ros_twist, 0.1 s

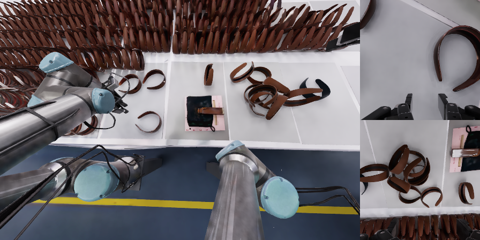R 374 -368 431, 48 -1 -88, 1 100 0, 87. L 332 345 83, -8 -27 -96, -88 -43 19, 42. Camera 107 6 644, 29 5 -95, 7 -100 -3

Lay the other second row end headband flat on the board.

right_twist: {linear: {x: 0.000, y: 0.000, z: 0.000}, angular: {x: 0.00, y: 0.00, z: 0.00}}
right_gripper: {position: 0.087}
left_twist: {linear: {x: 0.022, y: 0.053, z: 0.000}, angular: {x: 0.47, y: 0.52, z: -0.09}}
left_gripper: {position: 0.042}
